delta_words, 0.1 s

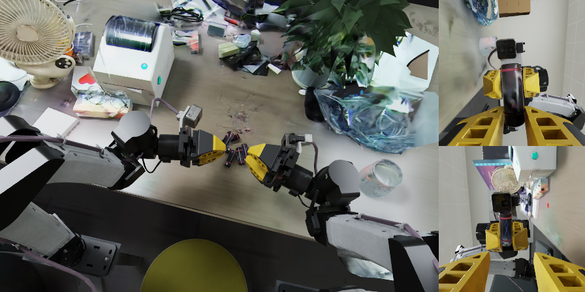R 111 536 233, -87 3 48, 2 100 -2, 40. L 36 529 244, 100 1 -1, 1 -100 -4, 17. Camera 698, 6 90 43, 100 -7 0

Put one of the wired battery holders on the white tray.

R left 6 up 1 away 5 cw 1 tipleft 1 close 1 L left 4 down 7 near 8 tipnear 3 cw 1 close 14
